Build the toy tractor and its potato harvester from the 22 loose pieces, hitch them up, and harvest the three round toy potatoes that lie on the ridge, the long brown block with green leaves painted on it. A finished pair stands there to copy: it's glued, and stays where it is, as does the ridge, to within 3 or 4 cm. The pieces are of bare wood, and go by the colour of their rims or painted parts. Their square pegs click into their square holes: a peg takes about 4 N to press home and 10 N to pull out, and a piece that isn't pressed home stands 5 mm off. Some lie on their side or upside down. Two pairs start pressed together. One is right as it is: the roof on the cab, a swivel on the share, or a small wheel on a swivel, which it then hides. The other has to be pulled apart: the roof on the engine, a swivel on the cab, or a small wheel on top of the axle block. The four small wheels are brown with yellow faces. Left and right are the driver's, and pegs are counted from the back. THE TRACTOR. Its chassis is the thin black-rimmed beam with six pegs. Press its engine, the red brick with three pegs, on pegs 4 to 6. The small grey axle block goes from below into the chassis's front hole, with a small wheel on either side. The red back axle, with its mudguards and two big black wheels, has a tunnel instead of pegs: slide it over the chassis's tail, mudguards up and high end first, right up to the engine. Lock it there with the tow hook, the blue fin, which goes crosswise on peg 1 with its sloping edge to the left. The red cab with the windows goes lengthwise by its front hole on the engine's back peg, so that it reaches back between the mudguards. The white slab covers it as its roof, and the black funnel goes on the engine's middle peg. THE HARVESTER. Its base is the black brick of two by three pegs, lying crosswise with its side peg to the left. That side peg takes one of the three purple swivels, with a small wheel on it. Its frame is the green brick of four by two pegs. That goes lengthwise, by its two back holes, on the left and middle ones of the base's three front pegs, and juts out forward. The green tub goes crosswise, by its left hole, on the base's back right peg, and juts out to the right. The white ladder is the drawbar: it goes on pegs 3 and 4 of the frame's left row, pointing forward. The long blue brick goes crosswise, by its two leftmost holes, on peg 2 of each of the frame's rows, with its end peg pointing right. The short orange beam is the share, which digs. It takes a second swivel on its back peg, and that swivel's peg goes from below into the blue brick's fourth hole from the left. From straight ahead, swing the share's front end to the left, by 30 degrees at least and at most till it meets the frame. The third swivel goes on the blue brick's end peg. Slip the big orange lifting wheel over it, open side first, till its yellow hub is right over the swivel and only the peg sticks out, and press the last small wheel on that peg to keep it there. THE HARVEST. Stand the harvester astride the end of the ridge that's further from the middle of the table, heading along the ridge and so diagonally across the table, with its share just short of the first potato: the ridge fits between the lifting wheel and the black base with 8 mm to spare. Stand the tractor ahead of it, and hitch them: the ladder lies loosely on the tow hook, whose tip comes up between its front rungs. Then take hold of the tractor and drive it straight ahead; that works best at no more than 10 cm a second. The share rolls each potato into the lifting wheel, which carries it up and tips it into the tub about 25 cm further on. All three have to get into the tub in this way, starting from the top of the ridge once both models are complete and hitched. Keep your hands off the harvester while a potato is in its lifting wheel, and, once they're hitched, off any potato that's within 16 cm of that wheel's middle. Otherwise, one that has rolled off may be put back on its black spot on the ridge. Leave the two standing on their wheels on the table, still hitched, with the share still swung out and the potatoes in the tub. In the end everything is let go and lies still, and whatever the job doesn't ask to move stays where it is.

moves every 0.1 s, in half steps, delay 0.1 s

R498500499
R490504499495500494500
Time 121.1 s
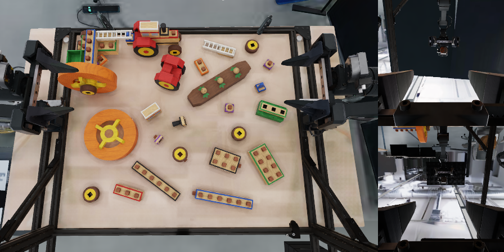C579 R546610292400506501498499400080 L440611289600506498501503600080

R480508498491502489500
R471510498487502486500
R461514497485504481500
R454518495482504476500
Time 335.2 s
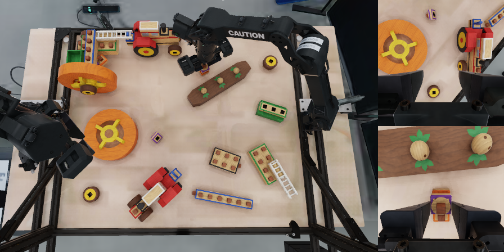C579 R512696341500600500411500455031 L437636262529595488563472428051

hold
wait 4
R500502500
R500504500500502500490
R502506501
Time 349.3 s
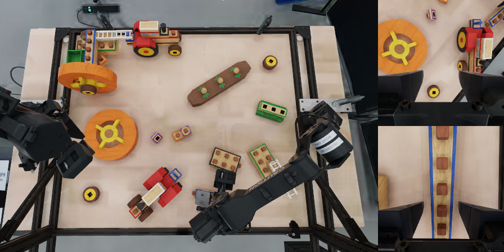C579 R523700225501600501482501402054 L437636262529595488563472428051

R500502500498500499460
R500500500500500500460
R500500500500500500469
R500500500500500500469
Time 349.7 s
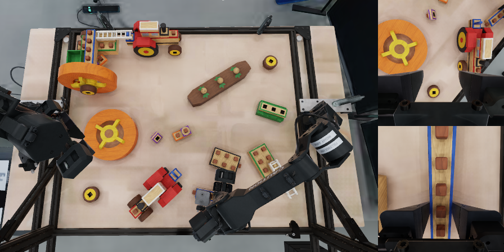C579 R523700225501600500482501402032 L437636262529595488563472428051

R500500500500500500469
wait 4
R497466503500502500490
R496434505
R483410516499510502490
R473406528500518500490
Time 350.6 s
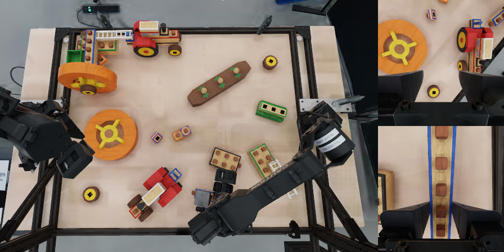C579 R522692225501600500481501402032 L437636262529595488563472428051

R471412535500520500490
R477422535499518502490
R492458521500510500490
R494484507
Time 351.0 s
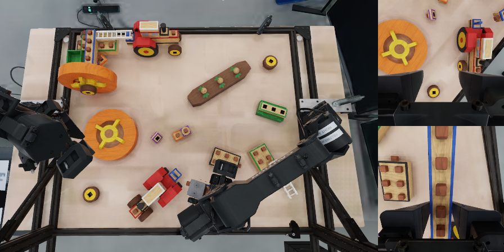C579 R517676232501600500469500405032 L437636262529595488563472428051

hold
hold
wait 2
R486506519500512500490
R451518569500538500490
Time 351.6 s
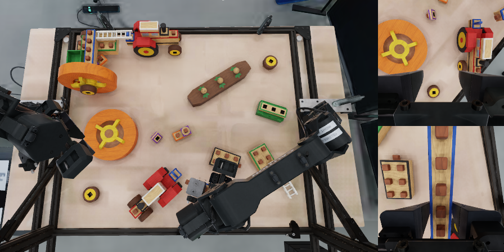C579 R517675232501600500467500406032 L437636262529595488563472428051

R414534635501568498490
R401544688498588499490
R415546704498592499490
R442540685500582500490
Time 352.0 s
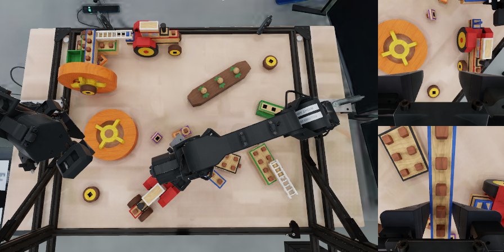C579 R501682261501600500428500431032 L437636262529595488563472428051

R469528628500556500490
R489510551500524500490
R498504508
hold
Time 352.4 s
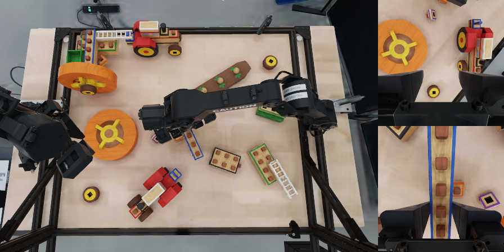C579 R495686282501600500409501458032 L437636262529595488563472428051

hold
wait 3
R500502500500498500490
R501506498
R500510500500496500490
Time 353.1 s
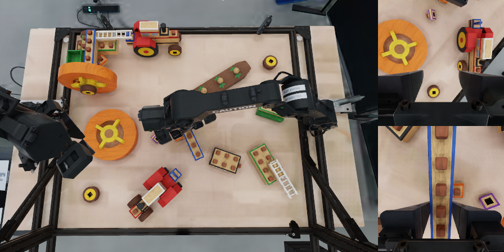C579 R495687282501600500409501458032 L437636262529595488563472428051

R498510499
R498508499500496500490
R500508500
R500510500
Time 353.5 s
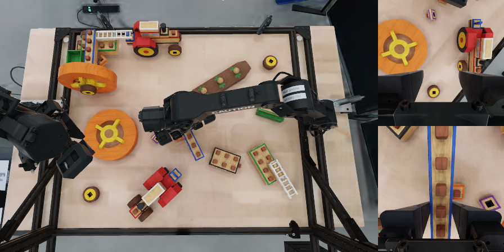C579 R495688282501600500410501456032 L437636262529595488563472428051

R500508500
R502506501
R502504501501500498490
hold
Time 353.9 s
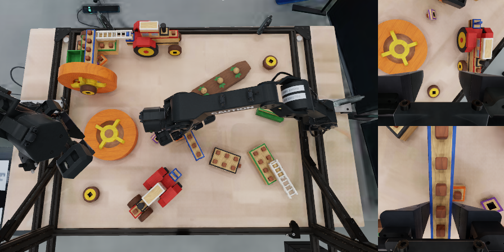C579 R495690281501600500410501456032 L437636262529595488563472428051

hold
hold
hold
R500504500
R499508502
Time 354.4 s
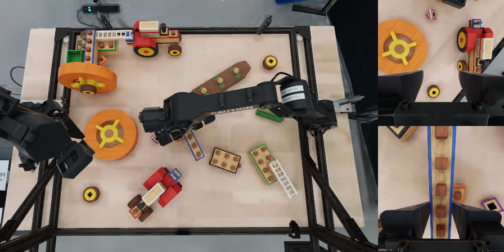C579 R495690282502600500410502456032 L437636262529595488563472428051

R502508501
R500506500
R500508500
R502508501
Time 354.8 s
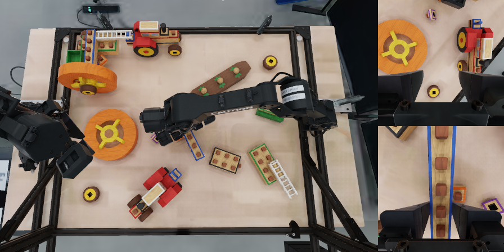C579 R495691282502600500410501456032 L437636262529595488563472428051

R502510501
R502512501
R502510501
R502506499
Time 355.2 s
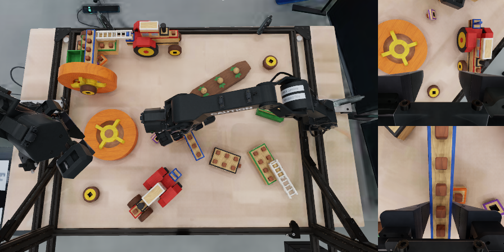C579 R495692282501600500410501456032 L437636262529595488563472428051

R502506501
R502506501
R502506501
R502506501
R502504501
R502504499
R502506501
R502506501
R500498500
R498492499499500502490
R498494499
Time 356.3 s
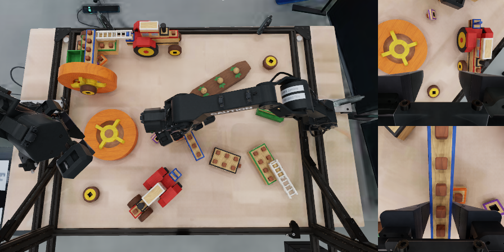C579 R495692282501600500410501456032 L437636262529595488563472428051

hold
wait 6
R500502500
R502504501
R500506500
